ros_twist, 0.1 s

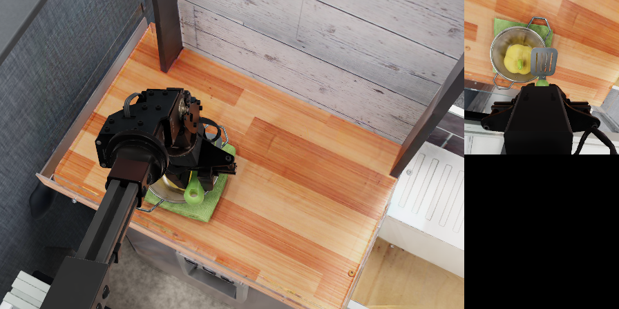R 246 51 104, 0 -14 -99, 32 -94 14, 19. Camera 64 -88 766, 32 16 -93, 46 -89 0

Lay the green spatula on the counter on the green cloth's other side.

twist: {linear: {x: -0.010, y: -0.161, z: -0.196}, angular: {x: 0.03, y: -0.01, z: -0.20}}
gripper: {position: 0.004}
